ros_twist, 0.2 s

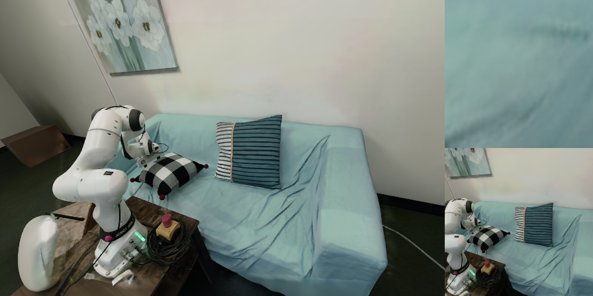R 523 419 64, 4 18 -98, 97 -24 0, 84. Camera -188 -682 884, 71 45 -53, 45 -88 -15

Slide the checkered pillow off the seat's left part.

twist: {linear: {x: -0.055, y: -0.118, z: 0.002}, angular: {x: 0.00, y: 0.01, z: 0.14}}
gripper: {position: 0.084}
